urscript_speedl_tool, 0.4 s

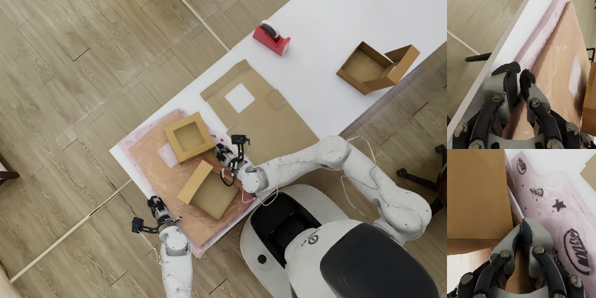R -40 1387 142, -66 45 60, 63 77 10, 0. L -297 1388 -72, -47 53 71, 18 -73 66, 0. Camera 1420, 0 100 10, 100 0 0

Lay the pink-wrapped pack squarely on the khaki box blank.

speedl(in_tool([0.006, 0.014, -0.012, -0.01, 0.03, 0.00]), a=5) # right
rq_move(255) # right
speedl(in_tool([0.009, -0.015, -0.012, 0.02, 0.00, 0.00]), a=5) # left
rq_move(255) # left
